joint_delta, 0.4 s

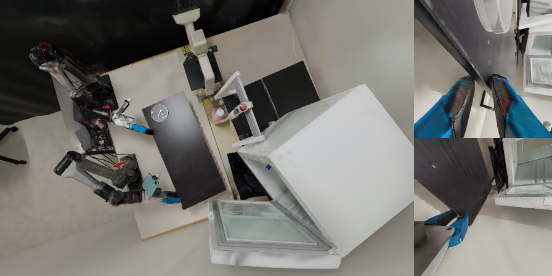R joints -58 46 -28 52 38 -11, 262 -477 156, 77 -37 -52, 42 -32 85, 23. L joints -85 80 -35 -82 -51 106, 232 -93 156, 76 -54 -36, 26 -26 93, 21. Camera 495 -271 1111, 2 5 -100, 94 -33 0

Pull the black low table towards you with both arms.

R518507496515496522539 L481494508491474559539
